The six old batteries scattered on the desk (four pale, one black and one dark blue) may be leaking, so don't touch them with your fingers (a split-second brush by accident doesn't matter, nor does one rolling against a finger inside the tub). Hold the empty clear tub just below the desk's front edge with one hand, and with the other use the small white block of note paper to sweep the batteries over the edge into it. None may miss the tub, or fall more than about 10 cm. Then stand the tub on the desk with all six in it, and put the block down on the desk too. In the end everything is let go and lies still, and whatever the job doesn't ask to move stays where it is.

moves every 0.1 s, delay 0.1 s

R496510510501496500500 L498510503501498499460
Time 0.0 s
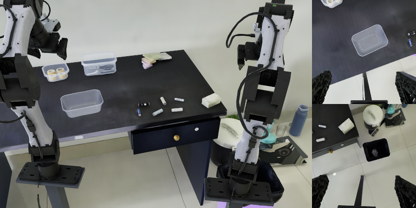C537 R582630473502589545599503489094 L409629491506590544599499489094

R492520521501492500500 L496520506501495498460
R490526527502490500500 L496524508502494497463
R487526534504487500500 L494522511505492496483
R486525539506486500500 L493518513509490496491
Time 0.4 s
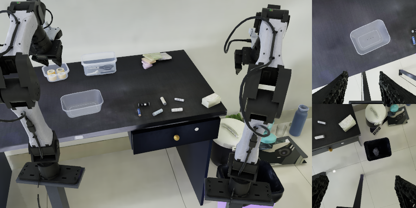C537 R580636476499591542600504494094 L408637492506592540600497491043

R485526542507485500500 L493520514510489495500
R487518535506488500500 L495512513509492496500
R487519535506488500500 L494511515509491496500
R486519536507487500500 L495513517509491495500
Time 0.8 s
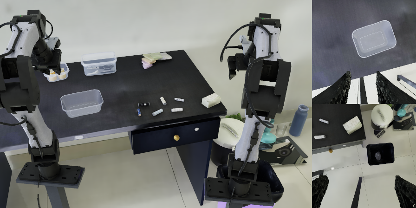C537 R577645485495590543600503505094 L406646494505591542600495499039

R484527539506485501500 L494521516509490495500
R486521532505488501500 L496514513508492495500
R486521533506487501500 L495512514509492495500
R484521534507486501500 L495511517510491495500
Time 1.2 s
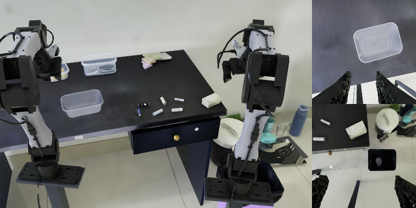C537 R575653493490590543599503515094 L405656497504590544599492507039

R482526538506485501500 L494519516509490495500
R484522531505487501500 L497513514508492495500
R483522532505487501500 L495513515509492495500
R483522533506486501500 L494514518509491495500
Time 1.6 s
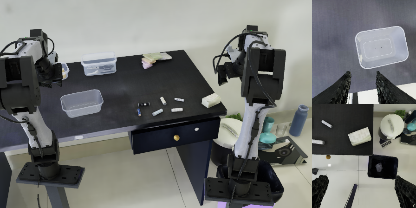C537 R572661501486589544597503526094 L403663499503588547598489514039

R481527537506485502500 L493522517508490495500
R483522530505487502500 L496516515507492495500
R483520531506487502500 L495518517507492495500
R482519533506486501500 L493519518507491495500
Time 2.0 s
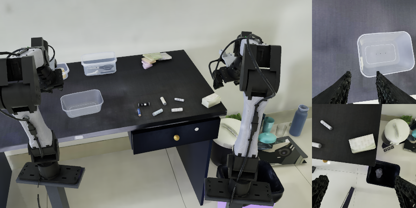C537 R569670509481588543593503535094 L402671502502586550597485521039

R481521535506485502500 L493523517507491495500
R482517533506486502500 L494520515506492495500
R484509531507488502500 L494513515506493496500
R486502528508490501500 L495508514506494497500
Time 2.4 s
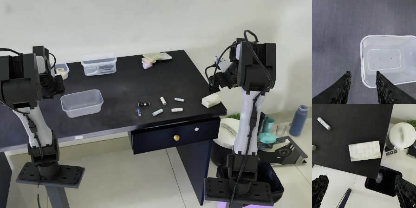C537 R566680515476588540589504545094 L400679504502585552594481527039

R486501526508491502500 L496506512506495497500
R487502522506492502500 L496507509504496497500
R488502519505492502500 L496506507504496498500
R488501518505493502500 L497505507503496498500
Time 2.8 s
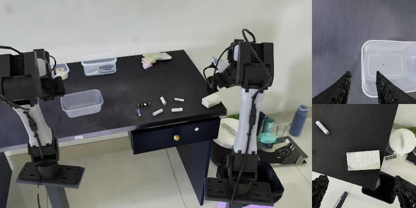C537 R564682520474587542587502550094 L399681507501584555593479530039

R488500517505493502500 L498506505503497498500
R488501516504493502500 L498505506502497498500
R488501517504493502500 L498506505502497498500
R489500514504494502500 L498504504502497498500
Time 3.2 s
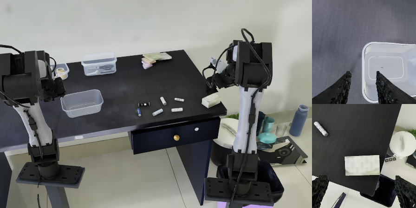C537 R564684522473587542585501553094 L399683508501583556592478532039

R489498511504495502500 L498503503502498499500
R490496510504496502500 L498502502
R491496509503496502500 L498501502
R491496509503497502500 L498502502
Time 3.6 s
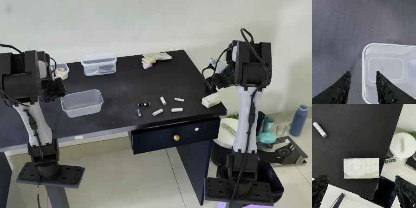C537 R563685523472587542584501554094 L399684508501582557592477532039

R491496508503497503500 L498502501
R492497507503497502500 L498502501
R495499505502498502500
R497499503
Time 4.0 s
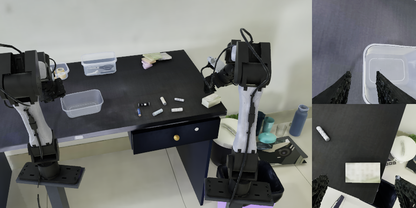C537 R562684525470585543583501556094 L399684508500582557592477533039

R499499502
hold
hold
hold
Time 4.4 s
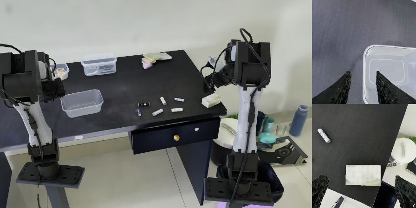C537 R561684525469585543583501556094 L398684509500582557591476533039

hold
R501512500 L504511501
R501524501 L507523503
R501530500 L508528504
R500535496 L508524505
R500532494 L507516509503501501500
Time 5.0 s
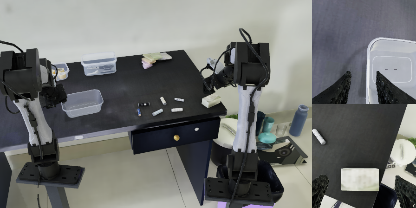C537 R561688527469584545583500557094 L400692507502584555591476534039

R500528495 L506513510504500502500
R500526495 L505515509504500502500
R500527494 L505516507503500502500
R499522493 L503509507503500502500
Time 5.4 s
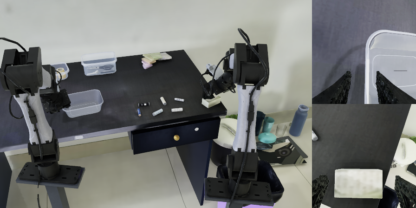C537 R561694528469584545583500556094 L402699508503583555591475533039

R499516493 L501501507503500502500
R499510493 L500496507503500503500
R499509492 L500497505502500502500
R499509491497501500500 L500498503501500502475
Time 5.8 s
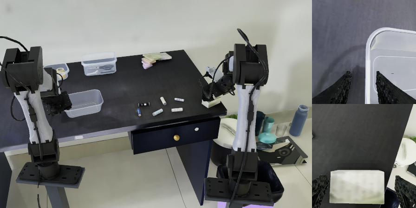C537 R561697528469584546582499557094 L402701509503582557591474533039

R499510491497501500500 L501499502501500502475
R500508492497501500500 L500499501500500502487
R501504495
R501501498
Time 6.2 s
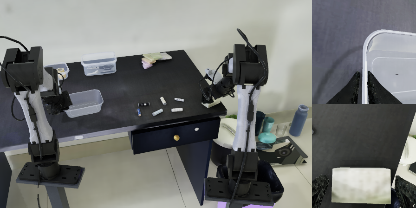C537 R561699526469584544582501557094 L402700510502582557591475533014

R501501499
R501500499499501500461 L500500500500500500486
R501499500500501500461 L501500500500500500486
R501499500500501500479
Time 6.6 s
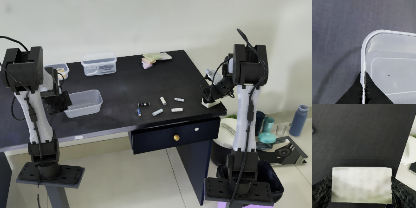C537 R561699526469585543582501557075 L402700510501582557591475533003

R501500500500500500482
R501499500500500500482
R501499500500500500482
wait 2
R501490500 L500491499
R501482500 L500483499
R501474500 L500475499
R501466500 L499468501
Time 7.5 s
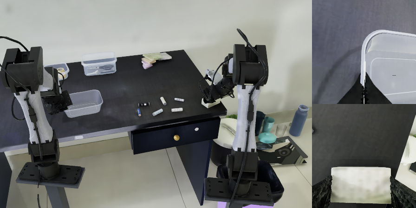C537 R561699526469585543582502556074 L403700509501582557591475534001

R501467502 L499471504
R502469503 L499477505
R502473503503500499490 L499485503
R502475503503500499490 L499487503
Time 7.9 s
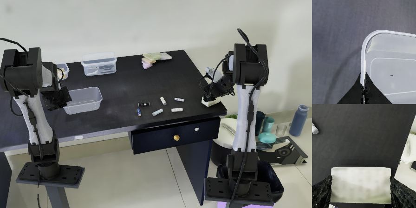C537 R561697525469586541582503556074 L403695509501583555591476534002

R502475505504500499490 L499485506503500500499
R502475506504500499490 L499484507504500500499
R502477506505500499490 L499485507504500500499
R502485504503500499490 L499489505503500500499
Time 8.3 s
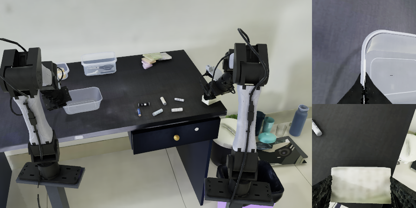C537 R561693525469585542582503556074 L402694509501583555591476534002

R502496500 L500495502
R502503499
R501505499
R500505499
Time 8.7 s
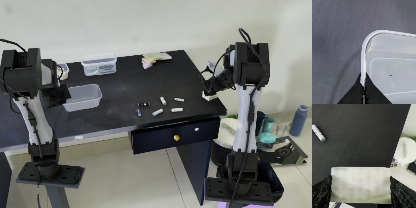C537 R561689526469585544583501556074 L402692510501582557591476534002

R500504500
R501504500
R500504500
R500504500
R500504500
R500504500
R500504500
R500504500
R500503500
R500504500
R500504500
R500503500
R500503500
R500502500
R500502500
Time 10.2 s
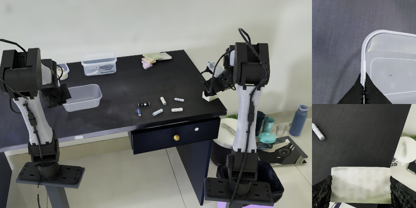C537 R561690526469585543583501556074 L402692510501582557591476534002

hold
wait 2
R491500502501502500490 L510500490
R482500502501504500490 L521500479501501500499
R478500502500505500490 L525502474
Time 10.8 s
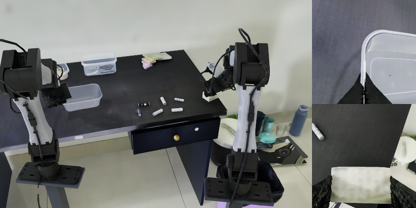C537 R561690526470585543583501556074 L404691510501581558591476532002

R471500501500506501490 L527510464
R470498502500507501490 L526516461495499500499
R471498502500509501490 L528518456494498500499
R480497502501508501490 L517517465493497500499
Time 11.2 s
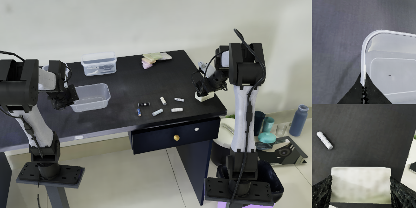C537 R552691527471585544584501554074 L414688503504578562593474527001

R480497502501508501490 L515517464493496500499
R479496502501509500490 L516519462493496501499
R473495503501510500490 L523520454493497501499
R478495502501508500490 L514519464493496501499
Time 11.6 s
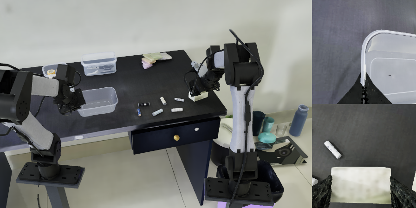C537 R545691527474586545587501549074 L423687495506578562593473525001

R478495504501508501490 L510519465493494502499
R480495506502510500490 L511520463493494503499
R475494508502510500490 L518520456494496503499
R478494508503508501490 L507519465494495503499
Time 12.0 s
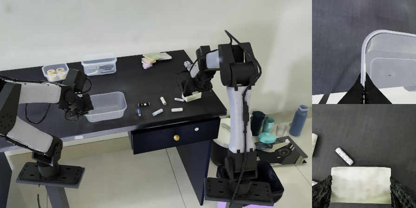C537 R537692527477586545589501545074 L432687487509579561593472522001

R477493509503508501490 L502520467494492504499
R478492510503509501490 L503520465494492505499
R473491512503510500490 L513519459495495505499
R478491510503508500490 L502517469496493505499
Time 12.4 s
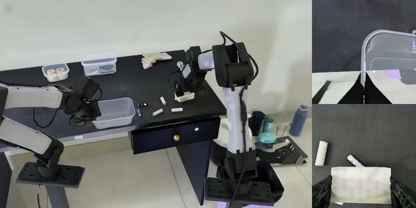C537 R530692527478586546591501541074 L441688477511580560594472520001

R478492508503509500490 L499515473497491505499
R479493507502510500490 L501513473498490506499
R474494508502511500490 L511512466498493506499
R479494506502508500490 L503508478499493506499
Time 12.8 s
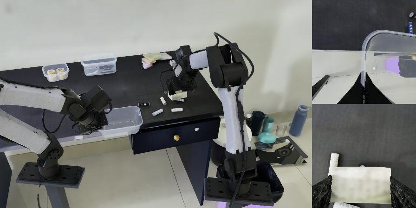C537 R522691529481585548593501536074 L448690467511581557594473520001

R476495503501509500490 L503511486501491504499
R474495504500511500490 L506517488502491505499
R476495505500510499490 L507519487502494506499
R473496502500510499490 L509524496503494503499
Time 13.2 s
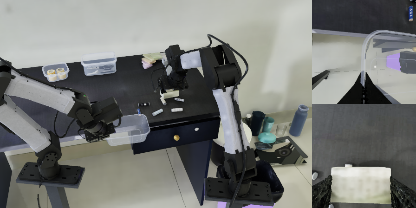C537 R513691531483585550595501531074 L454694460509583555595476521001

R476498500499511499490 L510528507504493500499
R477498501499511499490 L512534510504494500499
R475498501499511499490 L512540511504496500499
R474498500499511498490 L512541511505497500499
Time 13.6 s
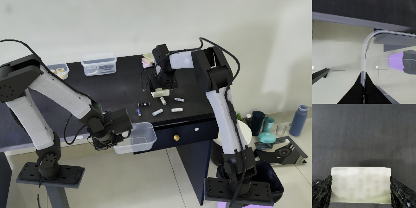C537 R503690532485584552597502526074 L460702459507583555594477524001

R475498500499512498490 L509543511504497501499
R486499498499510498490 L501531509504498501499
R487499497498510498490 L498522511504498501499
R489499498498510497490 L496515512504498501499
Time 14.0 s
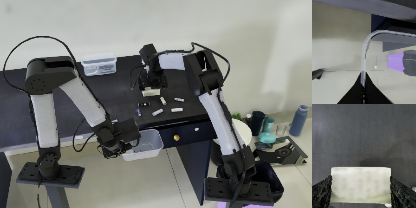C537 R493690533487584552598502520074 L467713461509583556593474525001

R485498501499510497490 L490519511503498505499
R485499497499508497490 L488518509502499507499
R492501494499507497490 L488514506502500507499
R496501494499507497490 L489510507502501507499
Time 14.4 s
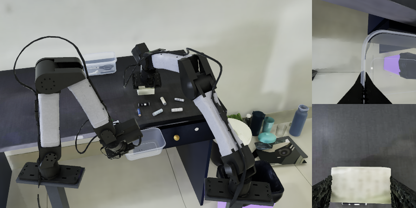C537 R487689534490584553599502515074 L468716464510582557592470527001

R498500496499507497490 L489508508502501507499
R496498499500506497490 L488508509502500507499
R495499498500505497490 L489508508501500507499
R495499496499505497490 L489509507501501507499
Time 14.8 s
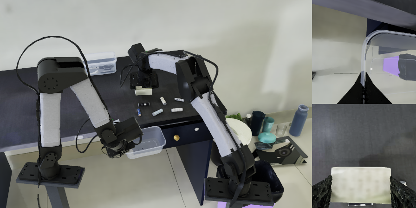C537 R485690535492585553599502512074 L469716466510581558592470526001

R494500496499505497490 L489509507501501507499
R497500496500505497490 L488510505500501507499
R500501495499505497490 L488510502500501507499
R503501495499504496490 L489509500500501507499
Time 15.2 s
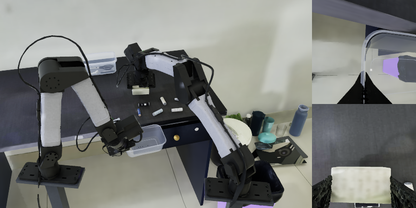C537 R482690535492585553599503510074 L469716469510580559592470526001

R504500496500504497490 L489510499500501507499
R504499496500503497490 L488510499499501507499
R504499496500503497490 L488510499499501507499
R503500496500502497490 L489508499500501506499
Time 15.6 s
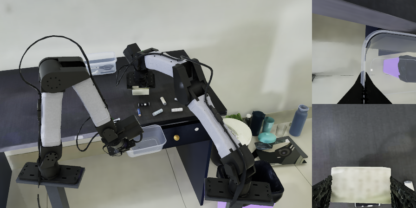C537 R482690535494585552600502509074 L469716469509581559592471526001

R502499497 L490505499500500505499
R501499499 L492503499500500503499
L493502499
L493502499
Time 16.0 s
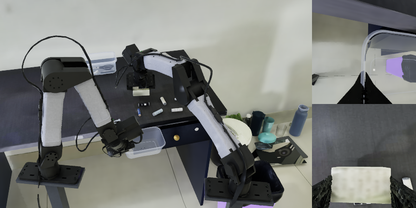C537 R483690534497585552600499507074 L468717469508581558593473525001

L493502499
L494502499
L495501500
L498500500
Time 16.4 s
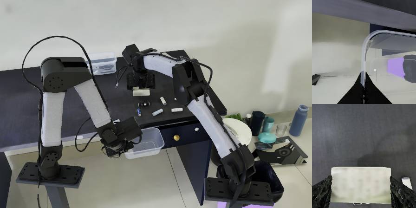C537 R483690534497585552600499507074 L467718469507581558593474525001

hold
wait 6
R500510500 L499499502
R499521500 L499498505500501500499
R499528498 L500498505
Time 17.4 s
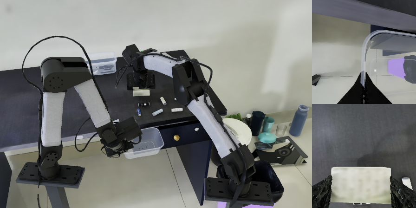C537 R483692533498585552600499507074 L466718469506581558593475525001

R497525499 L501498503
R495513496503500503490 L503498500
R493502492504500504490 L504498500
R496501478502500503490 L504498500
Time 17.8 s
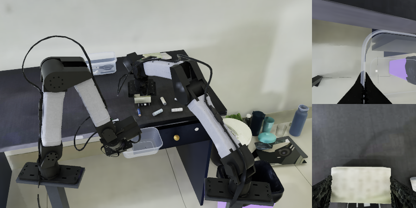C537 R484699532498586551600498507074 L465718470505581558594476525001

R497501466 L504498500
R497500455 L504498500
R497501452 L504498500
R497501453 L504498500
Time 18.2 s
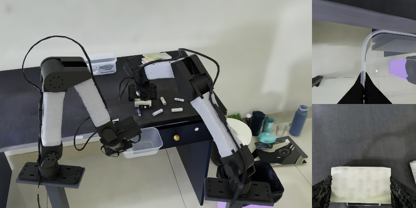C537 R485699524498585553600499506074 L465718470505581558594477525001

R499501454 L503498500
R500501455 L503498500
R501501454 L503498500
R501501454 L503498500
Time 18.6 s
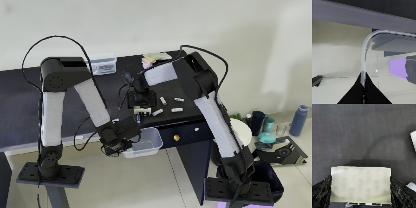C537 R485699511497585553600499507074 L465718470505581558594476525001

R502501453 L502499500
R502501454
R503501456
R503495469
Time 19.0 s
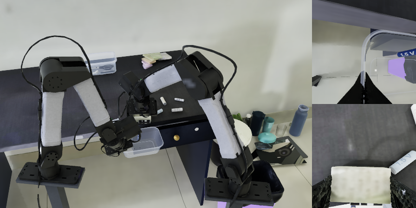C537 R485699498497585553600499508074 L466717470506581558594475524002

R503489481
R504477493
R507466499
R508465515500500501490 L509499501
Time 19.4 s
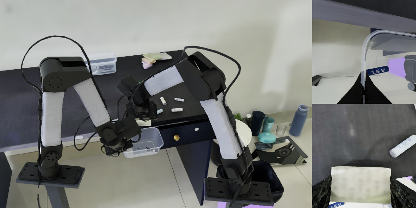C537 R485699492498585552600498508074 L466718470506581558594475524002

R509467532 L518499500
R509476530501499502490 L519499500
R514486533500498500490 L525500503
R512495532499495499490 L524504504
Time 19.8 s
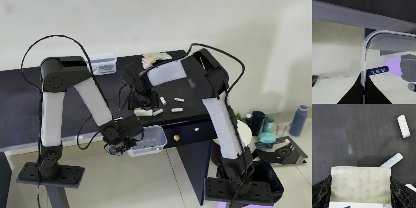C537 R487690501497584554600500506074 L471716470509581559593473523002

R510499537498494499490 L527506506499498504499
R508504530497495499490 L521505504500498503499
R510508530497495499490 L518505504500498503499
R509508531496494499490 L516506503500498504499
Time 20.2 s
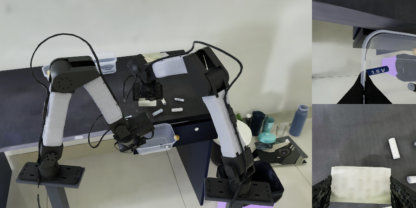C537 R491688512496583555600500507074 L480716472510580558593471523002

R508506538497494499490 L521507505500498505499
R508505531498495500490 L517506504500498504499
R510505530497495499490 L513505504500498504499
R508506529497494499490 L507506504500498504499
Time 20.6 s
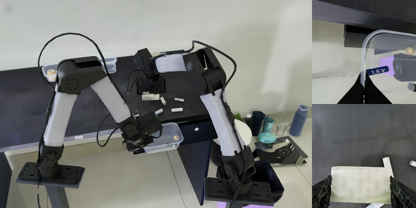C537 R494688523495584555600500509074 L486716474510581558593471523001

R506505533497494500490 L507507504500498504499
R509507530497495500490 L506508504500498504499
R509508523496496500490 L504507503500498504499
R506508517496496500490 L501507502500498504499
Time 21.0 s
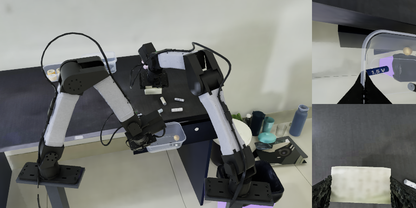C537 R497688534494583555599500511074 L489716475510581558593472523001

R503508513496495500490 L499507501500498504499
R502508510497496500490 L498508501500498504499
R502508509497496500490 L499507501500498504499
R503508508497497500490 L498505501501498503499
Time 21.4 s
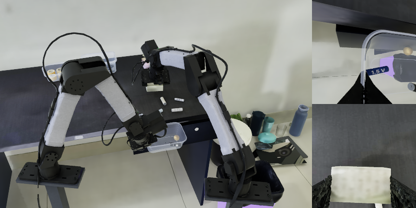C537 R498688539493584554599499513074 L489716475509581558594474523001

R503507509497497501490 L498502501
R504507509497497501490
R504508508497497501490
R503508505497498501490
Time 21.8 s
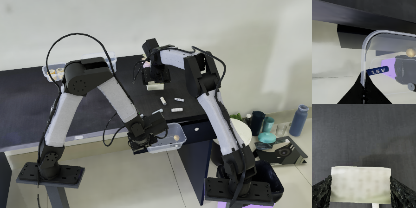C537 R499688542493584554599499514074 L489717476506581558594475525001

R501509502497498501490
R500508501498498501490
R499507501498498501490
R499507501
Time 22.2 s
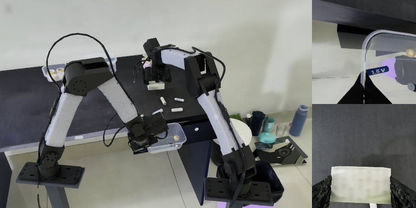C537 R499688542493584553599499514074 L489717476506581559594475525001

R499507501
R500506501
R501504501
hold
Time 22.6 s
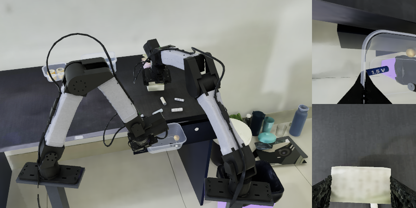C537 R499690542492585552599500516074 L489717476506581559594475525001

hold
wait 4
R499511500
R500522501 L500499499
R501529500
